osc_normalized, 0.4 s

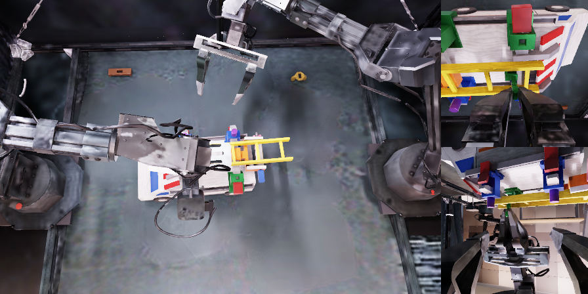R 143 17 219, -74 28 -61, -33 -94 -3, 68. L 29 76 176, 30 5 -95, -5 100 4, 6. Camera -188 29 822, 34 -2 -94, -3 -100 1

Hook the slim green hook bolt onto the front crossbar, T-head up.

[0.000, 0.000, 0.000, 0.000, 0.000, 0.000, -0.97, -0.005, 0.049, 0.006, -0.003, -0.002, 0.057, 1.00]
